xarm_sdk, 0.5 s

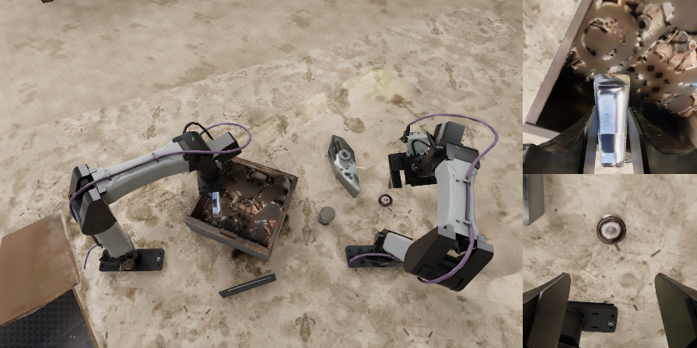R 198 -470 151, 35 3 -93, 9 -100 0, 76. L 179 119 137, 15 1 -99, 13 -99 1, 26. Camera -157 -30 919, 46 0 -89, -1 -100 -1
right.set_servo_cartesian([197.9, -470.0, 151.2, 179.8, -20.8, 5.3])
right.set_gripper_position(743)
left.set_servo_cartesian([178.7, 118.7, 137.2, 179.6, -8.6, 7.5])
left.set_gripper_position(258)

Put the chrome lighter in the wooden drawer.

right.set_servo_cartesian([198.0, -469.9, 151.2, 179.8, -20.8, 5.4])
right.set_gripper_position(744)
left.set_servo_cartesian([147.9, 62.6, 142.9, 179.9, -10.6, 12.2])
left.set_gripper_position(3)
